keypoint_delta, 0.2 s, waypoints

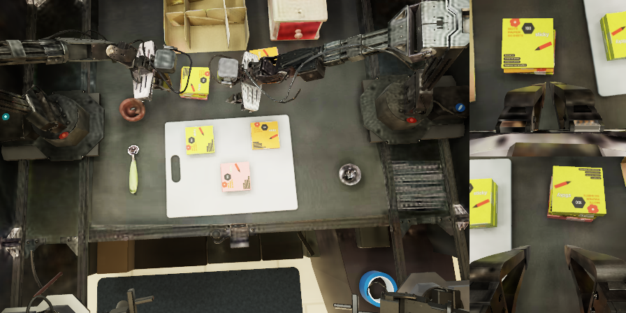R -14 939 373, -60 80 2, 1 -2 100, 40. L -183 937 394, 51 86 -3, -5 -1 -100, 4. Camera 1002, 0 98 20, 100 0 0

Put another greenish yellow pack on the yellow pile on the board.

R492510527498498507501500498 L487509527499501501498502492
